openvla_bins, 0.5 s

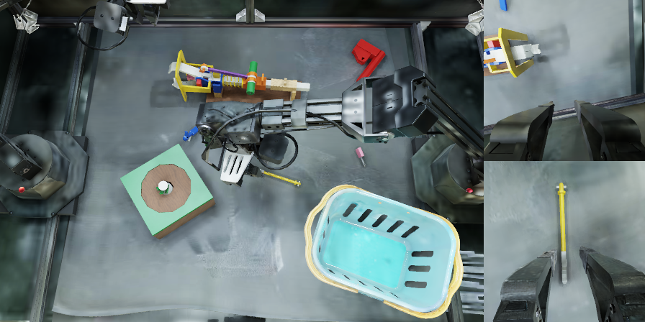R 47 18 862, 52 43 74, -33 90 -29, 23. L -203 -301 830, 2 32 95, -97 -24 10, 24. Camera 862, -2 -32 -95

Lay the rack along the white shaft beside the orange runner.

124 129 139 129 128 127 90 128 128 128 128 128 128 92
